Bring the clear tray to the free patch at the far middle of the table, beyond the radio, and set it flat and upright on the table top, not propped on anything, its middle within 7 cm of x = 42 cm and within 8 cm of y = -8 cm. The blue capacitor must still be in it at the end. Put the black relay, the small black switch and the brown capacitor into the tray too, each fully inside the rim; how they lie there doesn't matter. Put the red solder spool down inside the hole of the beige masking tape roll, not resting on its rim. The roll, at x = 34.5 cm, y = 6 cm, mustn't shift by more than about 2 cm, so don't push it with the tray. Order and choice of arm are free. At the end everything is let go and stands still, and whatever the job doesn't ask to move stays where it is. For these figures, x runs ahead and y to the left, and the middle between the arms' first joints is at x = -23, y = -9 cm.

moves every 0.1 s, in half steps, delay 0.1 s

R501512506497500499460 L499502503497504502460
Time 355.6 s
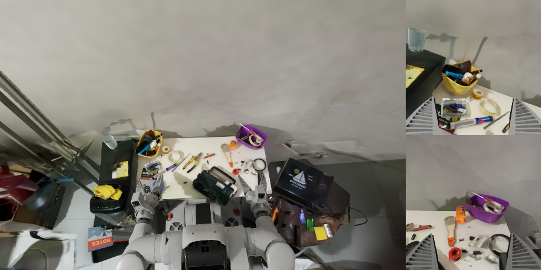C557 R559781366495539592600500506119e542738204 L425774363498530595594467512119e448738201

R503522512494502501460 L500502504493506504460
R507544524488504503460 L504498514490514506460e435546521
R508558533486504504461 L503500517486518508460e414568539
R508548533488502503469 L510498520489518509460
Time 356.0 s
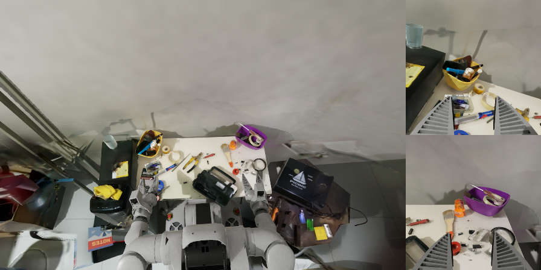C557 R559789368495545589600502504056e542745209 L423776364502537593595471509056e441744204

R508548533488504503492 L513496520489518509469
R508556535485504502500 L510498520486518508486
R506562536485504502500 L511496522486520508500e424588610
R503558540486504504500 L512494523487522510500e368538590
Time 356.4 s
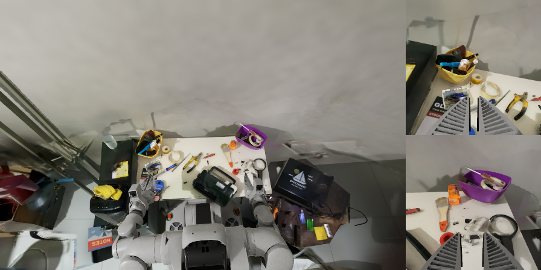C557 R562802374497556583600504501035e543761223 L425778367512548587597477499012e425758218

R502560541484504505500 L505502523485522514500
R500546538486502504500 L502506518484520512500e316452568
R501528532492502502500 L499512517477526516500e302428593
R503520528494502501500 L496512521474532518500e294390612
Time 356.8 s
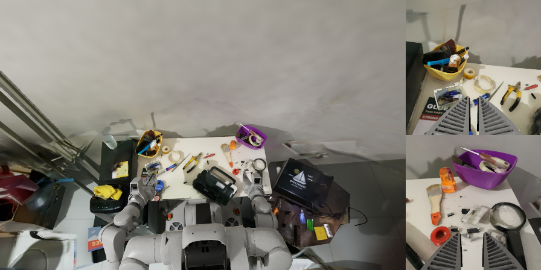C557 R562813380497563577600506498035e543770237 L429779370520556580598481489012e400755233

R502512518 L491514524473536521500e309360621
R501500509 L491514527473536521500e347346622
Re512502500 L496516524475534520500e395358616
Re513502499 L497514523477532516500
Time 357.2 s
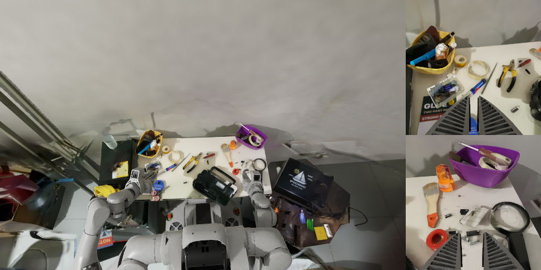C557 R562814382497565576600507498035e543772241 L429783373529571564595487471012e374736250

R505500501 L498514520479530515500
L494512520481530514500e475378593
L487510524482532516500e488368587
L487516522482532516500
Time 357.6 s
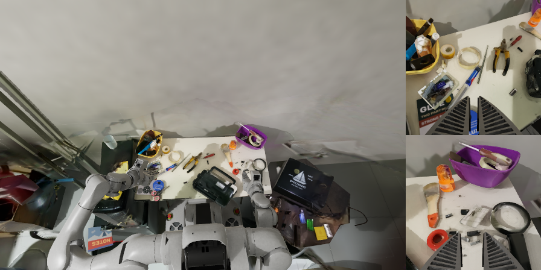C557 R562814382497565576600507498035e544773241 L431789375536584541585488450012e366713271

L482506528486530516500
L479502531486532516500
L481488542488536515500e503506604
L484484547485542514500e508500620
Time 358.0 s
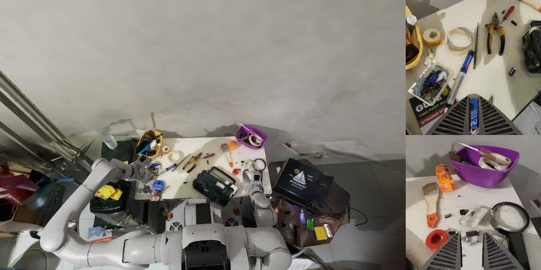C557 R562814382498565576600506498035e544773241 L428796375535590524577487437012e367701286

L486484551484548517500e517492631
L485484552481552519500e525480637
Re511500495 L481482549482554520500e533468635
Re514500496 L478480549483556522500e539458629
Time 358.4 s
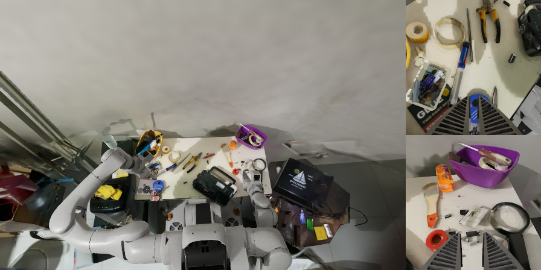C557 R562814382497565576600507498035e544773241 L427800377535593509565483426012e368702299

L469488549487556524500e544456614
L463496551491554524500e546454598
L468502555507534515500e525468548
L480506555516512504500
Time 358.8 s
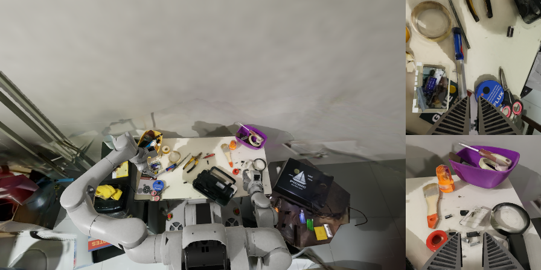C557 R562814383497565576600507498035e546773241 L422804382522597491541482411012e374698317

L482520528513502502500
L486526511508502502500
L491520508507502500500
L494518506506502499500
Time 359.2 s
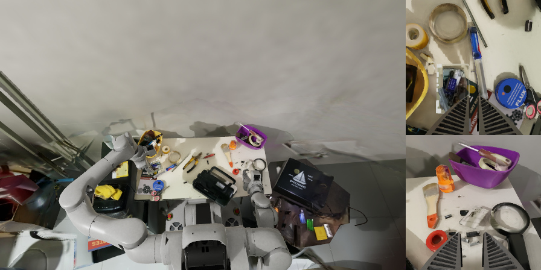C557 R562814383498565576600507498035e546773241 L418807389519598499539491408012e374697316

L498510501e498488497
Re514500496 L500508500e500484500
Re516500495 L499496514507500500500
L499502514507500500500
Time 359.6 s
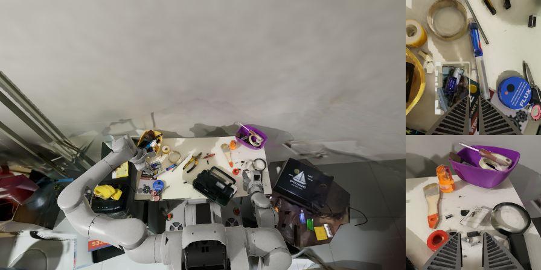C557 R562814383497565576600507498035e547773241 L417809389519598501538493408012e374696315

L500508504
L500510504502500499500
L500510504504500500500
L501506502
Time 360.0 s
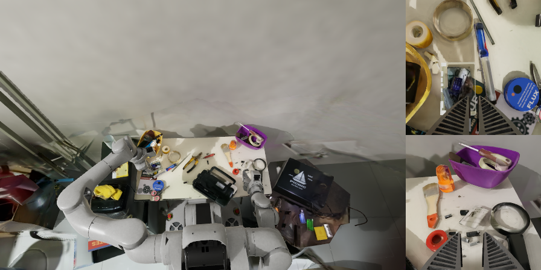C557 R562814382498565576600506498035e548773241 L417811391519598504539496408012e373697315

L503502498
L504500500
L504500500
L504500500
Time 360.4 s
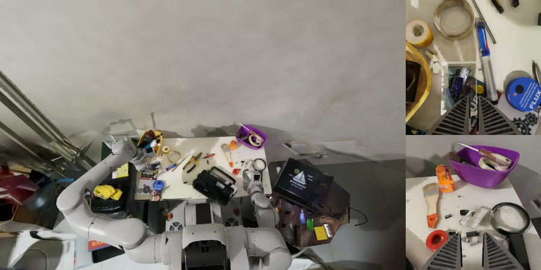C557 R562814382498565576600507498035e548773241 L416811391519598505539497408012e373697314

hold
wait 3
R499502503 L502502499
R500504504 L506506499
R500502507501498502500 L507508496
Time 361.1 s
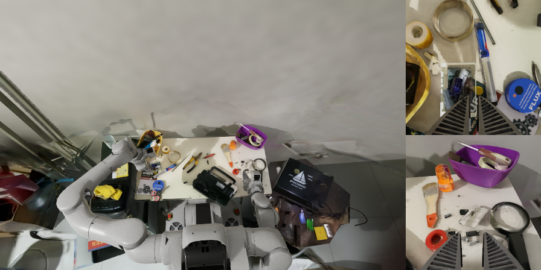C557 R562815382498565576600506497035e548773241 L417811391519598505538497408012e373697314

R499500510 L507510496
R498498508 L502506496
R496498509 L501508497
R496498509 L499510498
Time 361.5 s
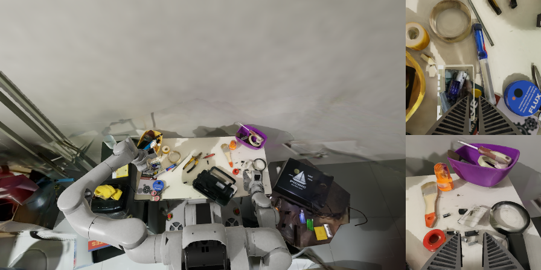C557 R563816383497565576600507498035e549773241 L418813391519598505538497408012e373698314

R496498509e518504506 L499512498
R495500510501496502500e522502505 L498512501
R504500510 L498512501
R499498510 L499512498
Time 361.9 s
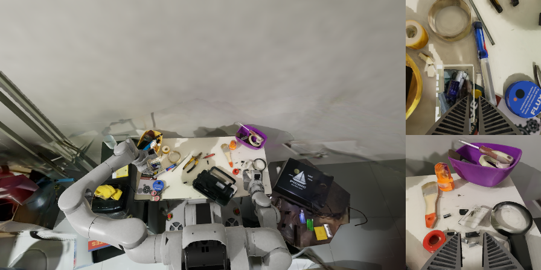C557 R563816384496565576600507499035e551773242 L418815391519598505538497408012e373698315

R497498511 L499512498
R497502511 L499512498
R497502511 L499514498
R496500512e518502506 L499514498
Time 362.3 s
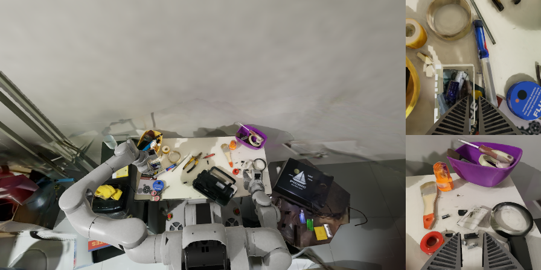C557 R563817385496565576600507499035e552774243 L418816391519598505538497408012e374699315

R496500512501498502500e518502506 L499510498
R500502512 L498504497
R498502513 L496502498
R497502514 L497502499
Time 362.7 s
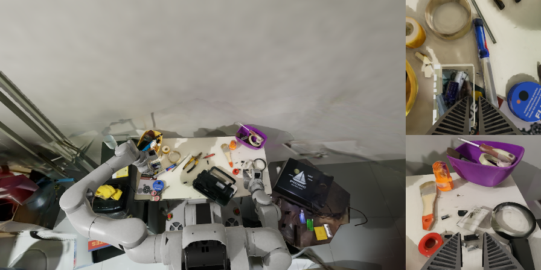C557 R563818386495565576600508500035e554774244 L418818391519598505538497408012e374700315

R494502513
R493502511
R494502513
R496504512e513502506
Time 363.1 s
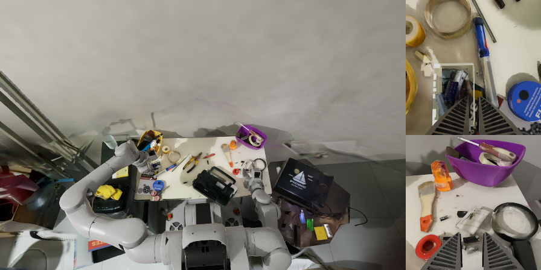C557 R563819388495565576600508499035e555775245 L418818391519598505538497408012e374700315

R495502510e515500502
R494498506
R493498504
R493498504
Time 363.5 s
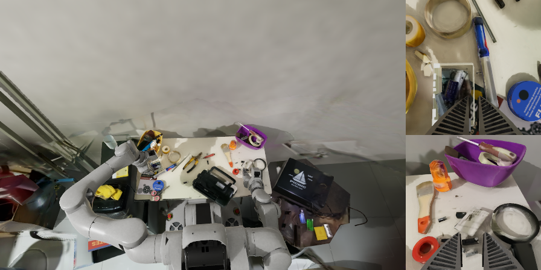C557 R563820389495565576600508499035e556775246 L418818390519598505538497408012e374700315

R493498504
R493496504
R495498503
R495498503
hold
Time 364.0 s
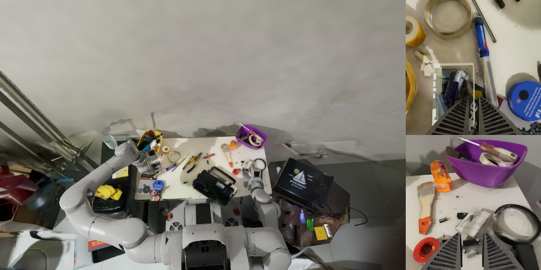C557 R563820390495565576600508500035e556775246 L418818391519598505538497408012e374700315

hold
hold
hold
R501502497 L500500500500498500489
R501504497 L500500500500498500489
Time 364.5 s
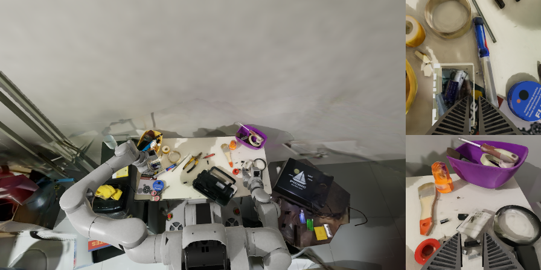C557 R563820390495564576600508500035e556775246 L418818391519598505538497408007e374700316

hold
hold
R501502497500500500484 L501486495
R501502497500500500484 L501472490
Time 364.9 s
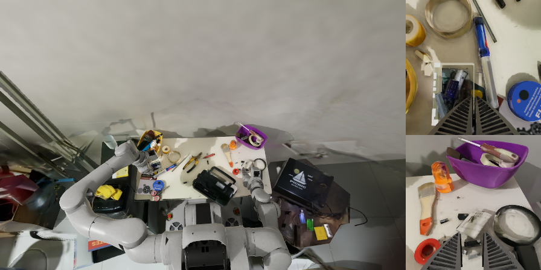C557 R563820390495564576600508500031e556775246 L418818390519598505539497408002e374699315

R499502498500500500492 L515454482500504500499
R499502498500500500495 L528442476
R502502499500500500495e514498496 L520458487
R502496496500500500495e516498495 L533472503502506499499
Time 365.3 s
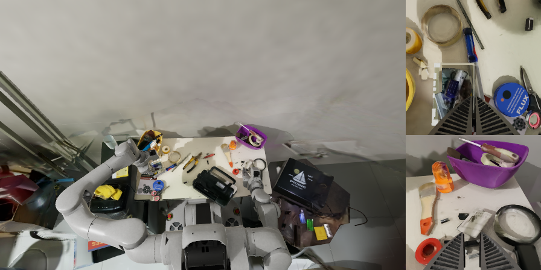C557 R562820390494564576600509500025e557775246 L422810387519598504537497407002e373697314

R503492493500500500505 L555476513500508500499
R503490493 L559476516500508500499
R503490493 L560484525500510500499
R505488492 L563490534500510500499
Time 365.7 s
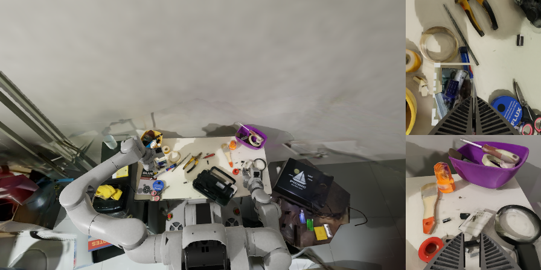C557 R562819389494564576600509501025e558774245 L431805388520598503533496406002e376696318

R505486492 L566492539503510501499
R504490495 L543494525501506502499
R502490496e513498499 L541498529501506502499
R504486495e516498500 L550500540500506500499
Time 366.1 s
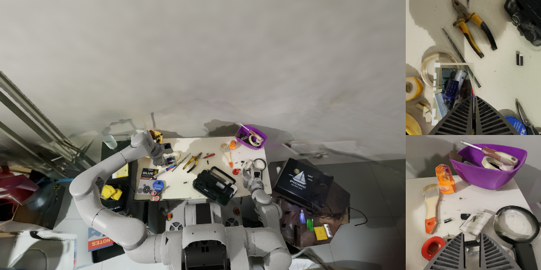C557 R562817388494564576600509501025e558774244 L442804394520598502527497404002e382696327

R507482496 L562500544500510500499e554488554
R505488497 L542500531501508502499e538482535
R501474497499498498500 L545494536503508501499
R496456498499496498500 L552500543502508499499
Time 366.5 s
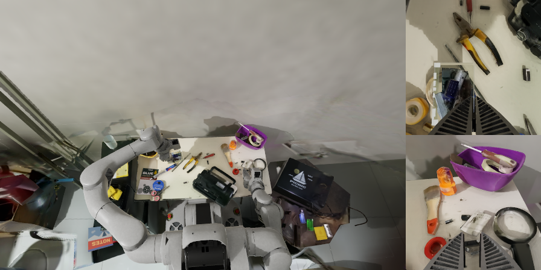C557 R562814386494565576600509501025e560774245 L451805401519598501523496403002e391695336

R493440504501494497500e515512540 L563506546502510499499
R495456508e522508529 L540504532500506500499
R490468522501488497500 L542508531500508500499
R477474535498480497500 L548512541501508502499
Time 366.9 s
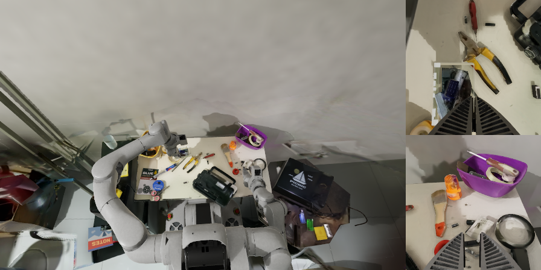C557 R560807386491566575600508505025e563776251 L461805408520598500519496402002e400695343

R473470544497476495500 L560512545501510502499e577492537
R489474535500484496500e578490562 L541510529500508500499e555488525
R494476544499482491500 L536500527502506499499
R471476555496472493500 L531506528502506499499
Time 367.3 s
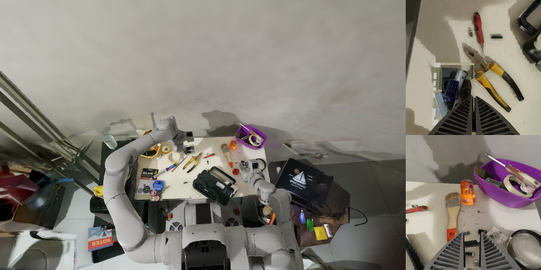C557 R553804393480568570598507521025e577775267 L470808415520598499514497401002e412695348

R478478549499478494500 L525508518
R486474553499478491500 L519510516
R462476556497470495500e578444593 L521512520501504502499
R478474549499478494500e574442574 L518510515e538494509
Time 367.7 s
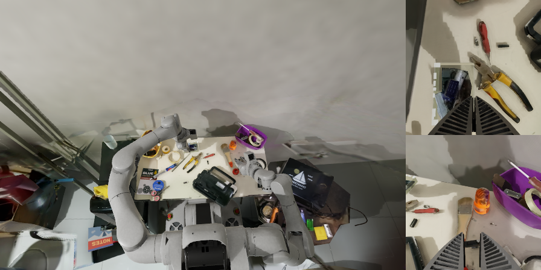C557 R545802402469572562591505540025e590769282 L475809419520598499511497401002e419695351

R485470552500478493500 L519508512500504500499e537492508
R472474554497474495500 L520500521
R488470549500482496500 L516500514500504500499
R501470539505492497500e542444535 L519512512500506500499
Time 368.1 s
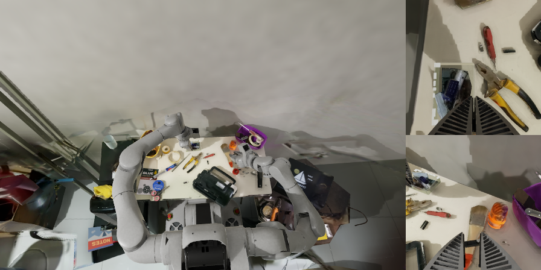C557 R540799409462575554584504554025e600758295 L478810421520598499509497400002e426695352

R497482523503496498500e541448517 L523520519
R503486517501496497500 L524524516500506500499
R503486517 L522520513
R499488514 L516518511e548506501
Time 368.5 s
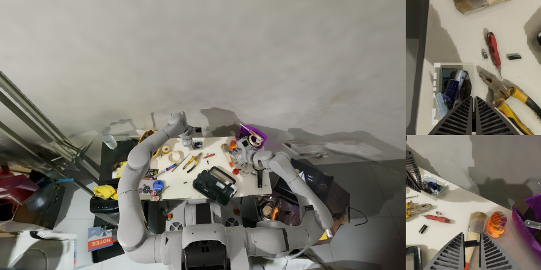C557 R539798411461575553583503556025e605751299 L482813425521598498506497400002e432697353

R500490512502498499500e525462506 L512514509501504502499e542502500
R500492507e530456503 L511502510
R510486513 L509502506
R505490509 L502508503
